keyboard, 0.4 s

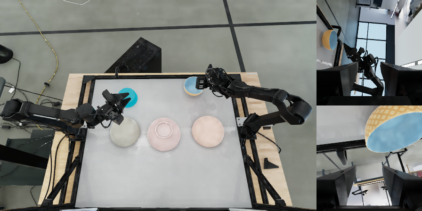R 260 906 572, -21 69 69, -98 -20 -9, 42. L -152 744 391, 79 1 61, -4 -100 7, 37. Camera 1016, -2 91 42, 100 2 0

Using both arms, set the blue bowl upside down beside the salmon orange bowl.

R> a1 f21 w3 x5
